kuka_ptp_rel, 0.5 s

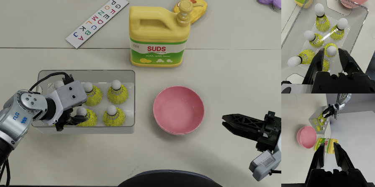R joints -79 -92 94 4 -31 -51 -36, 258 -132 193, 33 90 -28, 17 23 96, 22. L joints -42 73 -41 4 -38 29 -48, 294 195 70, 26 -49 -83, -88 -47 0, 36. Camera 77 31 742, 38 3 -92, 8 -100 0

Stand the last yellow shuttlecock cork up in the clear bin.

R: GRIP(22.2)
L: PTP_REL {A1 -3.55, A2 16.22, A3 6.65, A4 -6.87, A5 -8.55, A6 5.24, A7 -9.96}
L: GRIP(36.5)
